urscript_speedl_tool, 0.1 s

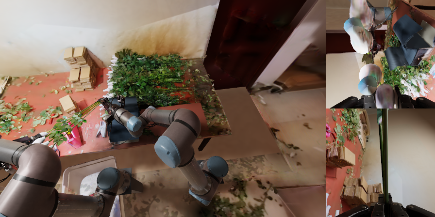R -409 749 526, -79 9 60, 2 -99 17, 7. L -671 729 276, 64 21 74, -18 98 -12, 31. Camera 1103, -2 85 53, 100 2 0

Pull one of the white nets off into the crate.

speedl(in_tool([0.000, 0.000, 0.000, 0.00, 0.00, 0.00]), a=5) # right
rq_move(254) # right
speedl(in_tool([0.012, -0.001, -0.001, 0.01, -0.04, 0.00]), a=5) # left
rq_move(255) # left
